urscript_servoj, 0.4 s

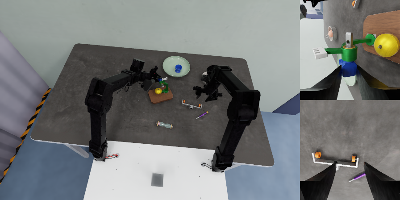R joints 7 112 90 -67 -9 12, 365 -239 64, -5 15 -99, -12 -98 -15, 54. L joints -19 111 78 -5 37 120, 452 32 119, 36 -77 -53, -20 49 -85, 26. Camera -181 40 911, 52 3 -86, 9 -100 1
servoj([0.1282, 1.9464, 1.5687, -1.1725, -0.1519, 0.2156]) # right
rq_move(97) # right
servoj([-0.3328, 1.9337, 1.3546, -0.0922, 0.6417, 2.0949]) # left
rq_move(178) # left

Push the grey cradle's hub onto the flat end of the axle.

servoj([0.1321, 2.1125, 1.7842, -1.4217, -0.1067, 0.2766]) # right
rq_move(100) # right
rq_move(237) # left
